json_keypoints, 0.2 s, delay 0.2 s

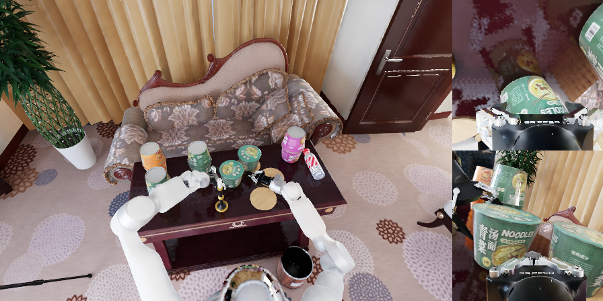R 742 -93 50, 64 75 -18, 77 -59 25, 0. L 715 19 53, 52 -58 -63, 85 40 34, 102. Camera -86 43 1111, 69 -3 -72, -8 -100 -3
{"right": {"points": [665.5, -183.2, 71.5, 734.5, -87.6, 47.2, 749.8, -99.4, 52.2]}, "left": {"points": [652.2, 88.4, 128.8, 766.6, 43.5, 74.0, 662.5, -4.8, 32.2]}}

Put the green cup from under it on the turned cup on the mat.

{"right": {"points": [656.5, -157.1, 72.8, 725.1, -61.1, 48.7, 740.5, -72.9, 53.7]}, "left": {"points": [652.8, 77.0, 132.5, 762.9, 30.0, 75.2, 665.6, -14.5, 37.1]}}
